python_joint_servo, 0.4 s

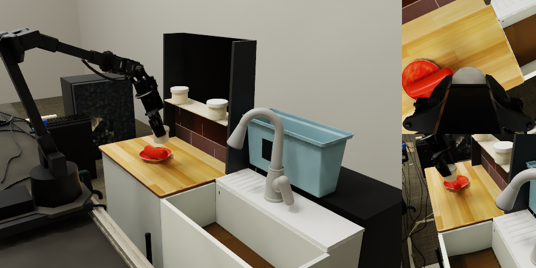R joints 5 -14 35 -10 54 35, 269 -1 121, 32 -14 -94, -41 -91 0, 43. Camera -154 -830 427, 52 79 -33, 83 -56 -1
arm.servo_j([0.086, -0.238, 0.613, -0.175, 0.945, 0.610])
arm.gripper.move(0.043)

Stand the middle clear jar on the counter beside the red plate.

arm.servo_j([-0.003, -0.183, 0.762, -0.159, 0.731, 0.494])
arm.gripper.move(0.000)
